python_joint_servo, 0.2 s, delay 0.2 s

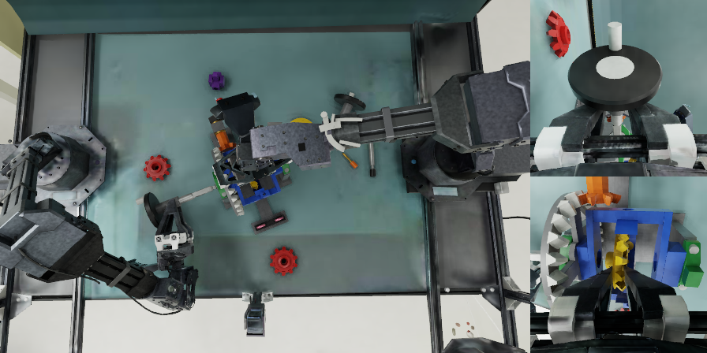R joints 4 21 -7 0 68 73, -39 11 129, -1 14 -99, 36 -92 -13, 13. L joints -46 45 7 47 121 116, -106 181 91, 99 10 4, -4 0 100, 21. Camera -161 -10 797, 16 -2 -99, -2 -100 2
right.servo_j([0.069, 0.364, -0.120, 0.008, 1.182, 1.276])
right.gripper.move(0.013)
left.servo_j([-0.798, 0.789, 0.129, 0.817, 2.109, 2.018])
left.gripper.move(0.021)

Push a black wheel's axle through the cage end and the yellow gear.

right.servo_j([0.069, 0.364, -0.120, 0.008, 1.183, 1.276])
right.gripper.move(0.000)
left.servo_j([-0.768, 0.803, 0.106, 0.859, 2.117, 2.048])
left.gripper.move(0.010)
